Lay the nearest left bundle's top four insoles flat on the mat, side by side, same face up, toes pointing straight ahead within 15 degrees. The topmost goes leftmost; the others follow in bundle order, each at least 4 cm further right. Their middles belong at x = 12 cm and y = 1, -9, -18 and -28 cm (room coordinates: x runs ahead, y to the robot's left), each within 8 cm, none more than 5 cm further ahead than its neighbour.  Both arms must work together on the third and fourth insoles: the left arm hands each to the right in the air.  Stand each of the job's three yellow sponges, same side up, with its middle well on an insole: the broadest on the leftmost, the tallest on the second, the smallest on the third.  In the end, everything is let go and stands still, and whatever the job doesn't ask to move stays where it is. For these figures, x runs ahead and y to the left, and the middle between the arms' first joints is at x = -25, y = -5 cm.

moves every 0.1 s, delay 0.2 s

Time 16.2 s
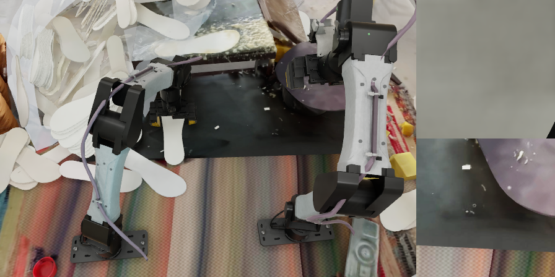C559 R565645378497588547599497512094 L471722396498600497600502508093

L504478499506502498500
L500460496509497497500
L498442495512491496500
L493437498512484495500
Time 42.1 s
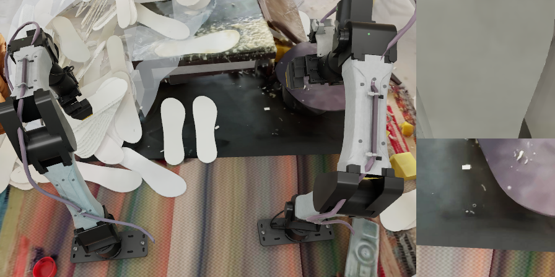C559 R565645378497588547599497512094 L406690393510598517444492583093

L497501496500496499500
L497501496500496499500
L497500496500497499500
L497500496500497499500
L497501496500497499500
L497501496500497499500
L497500496500497499500
L497501496500497499500
L497501496500497499500
L497501496500497499500
L497501496500497499500
L497501496500497499500
L498501496500497499500
L499499497
L500497499
L500496499
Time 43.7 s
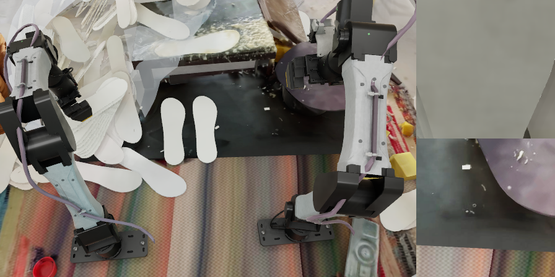C559 R565645378497588547599497512094 L405691392511598516443493582093

L500496499
L500500499
L500502500
L500503499
L500503500
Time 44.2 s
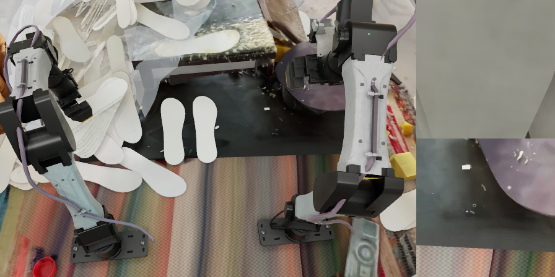C559 R565645378497588547599497512094 L405692392511598516442493582093

L500504499
L500504500
L500503499
L500502500
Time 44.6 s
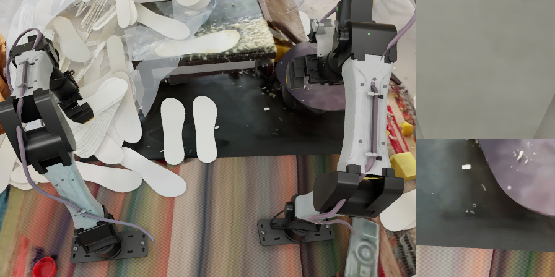C559 R565645378497588547599497512094 L405694393511598516442493581093

L500502500
hold
hold
hold
